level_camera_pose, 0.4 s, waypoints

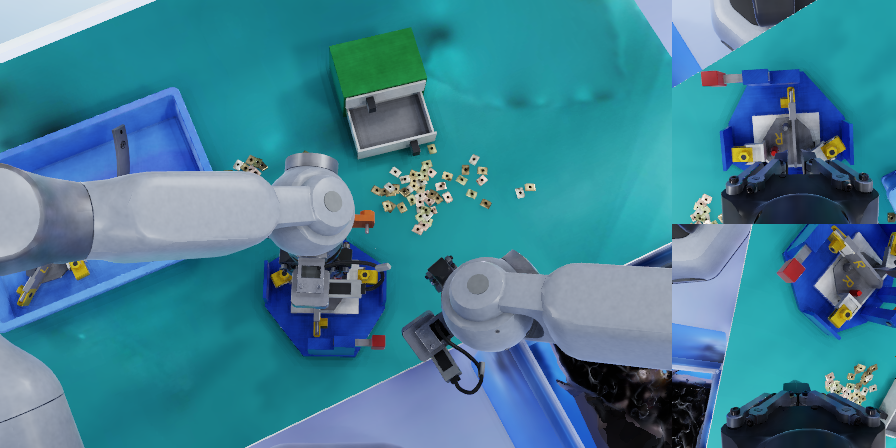R 150 1146 256, -4 95 30, -63 -26 73, 0. L -26 1156 270, 0 100 -1, -100 0 5, 15. Camera 1254, 0 96 29, 100 0 0
R537787314496595530437474573000 L494789318500600499400500505015

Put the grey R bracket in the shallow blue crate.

R538787315496595530438474574000 L493791318501600499400501505014
